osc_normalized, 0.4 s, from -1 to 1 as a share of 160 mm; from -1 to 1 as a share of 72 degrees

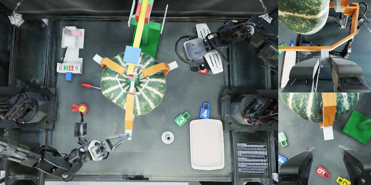R 161 -158 253, -15 48 -86, 95 32 2, 46. L -90 37 240, 51 -86 -2, 6 1 100, 13. Camera 0 -2 853, 9 0 -100, 1 -100 0

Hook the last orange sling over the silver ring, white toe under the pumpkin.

[0.000, 0.000, 0.000, 0.000, 0.000, 0.000, -0.50, 0.007, 0.006, -0.025, 0.007, 0.005, 0.004, 1.00]
